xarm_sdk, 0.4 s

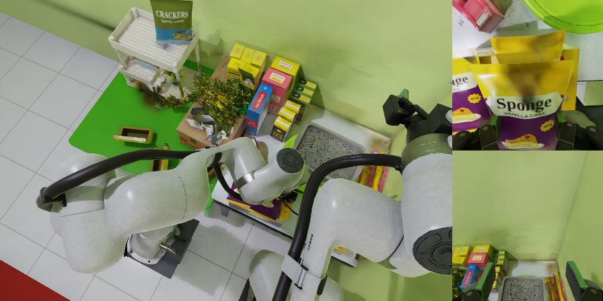R 370 -289 741, 91 0 -42, 0 -100 0, 91. L 238 -107 204, 0 0 -100, -1 -100 0, 65. Camera -68 -78 1239, 35 17 -92, 43 -90 0
right.set_servo_cartesian([369.6, -289.5, 741.3, -179.5, -65.2, -0.8])
right.set_gripper_position(850)
left.set_servo_cartesian([237.6, -106.9, 204.2, 179.8, -0.1, -0.4])
left.set_gripper_position(605)

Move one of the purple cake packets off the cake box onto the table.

left.set_servo_cartesian([237.9, -108.9, 246.1, 179.7, 0.1, -0.4])
left.set_gripper_position(604)
